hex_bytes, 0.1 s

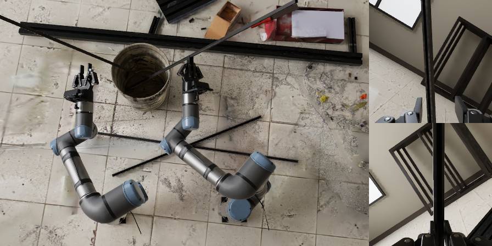R 69 1845 678, -1 0 100, 84 54 1, 14. L -401 1833 635, -1 0 100, 86 -52 1, 44. Camera 2386, 2 98 20, 100 -2 0

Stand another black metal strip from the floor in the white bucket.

8008008008008008008067C78097D482D7EE7DD7FB
